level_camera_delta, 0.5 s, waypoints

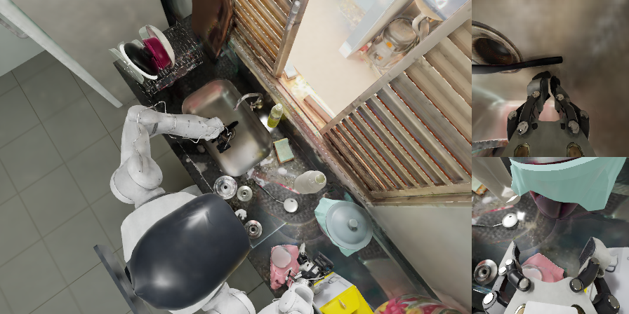R 329 1085 -195, 51 58 64, 78 1 -63, 120. L -140 1347 384, -11 98 17, -83 0 -56, 0. Camera 1222, 0 98 19, 100 0 0

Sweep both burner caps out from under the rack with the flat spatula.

L498509497500500500500
